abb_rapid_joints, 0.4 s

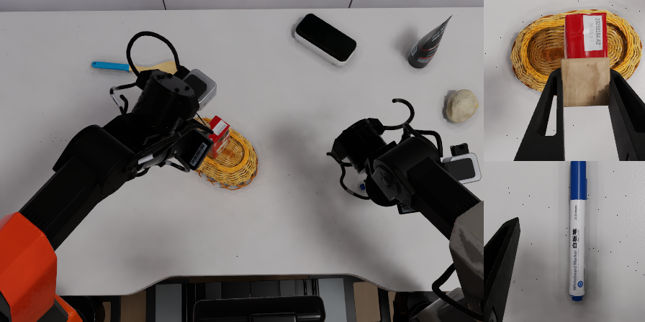R joints 32 102 -75 68 -36 115, 247 -293 115, 28 -55 -78, -96 -18 -22, 73. L joints -38 105 -100 50 -1 1, 308 78 189, 45 -36 -82, -63 -77 -1, 24. Camera 31 13 909, 30 0 -96, -1 -100 0
T_ROB_R: MoveAbsJ [31.8,101.7,-75.4,68.5,-35.7,114.8], vmax, fine, tool0;
T_ROB_R: g_MoveTo 73.3;
T_ROB_L: MoveAbsJ [-38.3,105.4,-100.4,50.1,-1.2,0.7], vmax, fine, tool0;
T_ROB_L: g_MoveTo 24.3;

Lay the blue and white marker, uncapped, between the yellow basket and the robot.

T_ROB_R: MoveAbsJ [32.5,104.0,-74.5,67.4,-35.2,115.8], vmax, fine, tool0;
T_ROB_R: g_MoveTo 45.5;
T_ROB_L: MoveAbsJ [-38.7,106.7,-101.4,49.8,-1.0,0.3], vmax, fine, tool0;
T_ROB_L: g_MoveTo 0.0;
